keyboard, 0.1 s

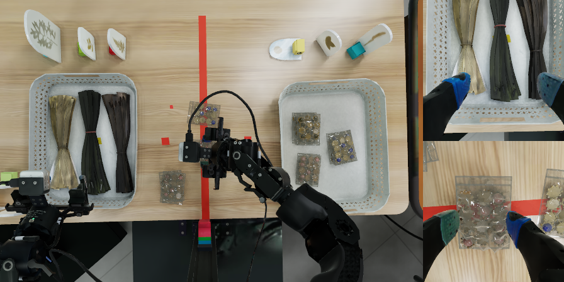R -6 822 -29, -40 92 1, 6 2 100, 47. L -306 702 -84, 0 82 57, 100 -1 0, 70. Camera 855, 1 100 0, 100 -1 0

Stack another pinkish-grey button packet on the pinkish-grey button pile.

R> d13 r13 s2 x44
